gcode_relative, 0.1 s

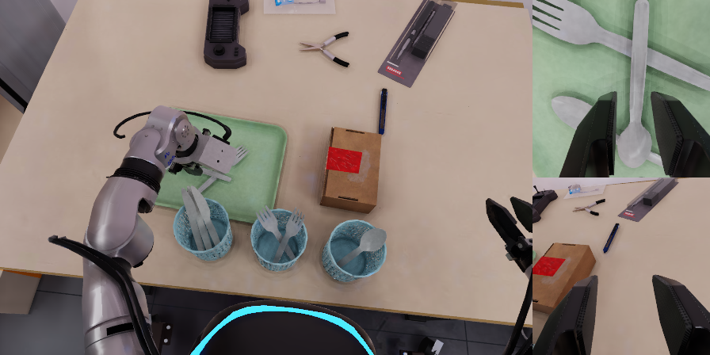R 297 -310 182, 90 30 -33, 24 -95 -20, 40. L 370 178 31, 7 -12 -99, -97 23 -10, 25. Camera 96 15 669, 38 5 -92, 12 -99 0

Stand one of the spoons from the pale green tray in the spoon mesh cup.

T1 G91 G1 X0.0 Y0.0 Z0.0 A0.0 B0.0 C0.0 S39.8
T2 G91 G1 X-0.1 Y0.5 Z-4.4 A0.2 B0.1 C0.1 S26.1
